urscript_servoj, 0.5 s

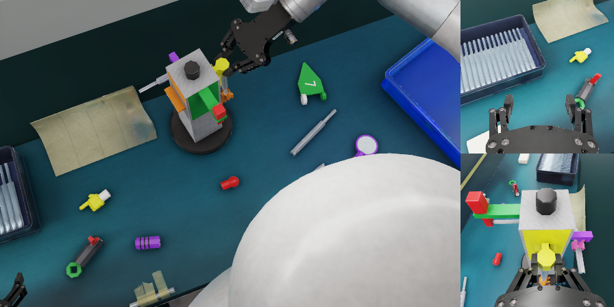R joints 65 41 -68 -77 41 11 72, 442 -52 227, -15 84 -52, 99 17 0, 21. L joints 42 17 -61 -119 -9 27 -73, 254 436 146, 75 -31 -59, -39 -92 -2, 69. Camera 86 84 1034, 25 -10 -96, -37 -93 0
servoj([1.1342, 0.7236, -1.1836, -1.3458, 0.7190, 0.1934, 1.2614]) # right
rq_move(177) # right
servoj([0.7408, 0.2961, -1.0608, -2.0850, -0.1523, 0.4722, -1.2758]) # left
rq_move(0) # left

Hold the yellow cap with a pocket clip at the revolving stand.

servoj([1.2334, 0.7472, -1.2450, -1.3699, 0.7940, 0.2226, 1.2581]) # right
rq_move(255) # right
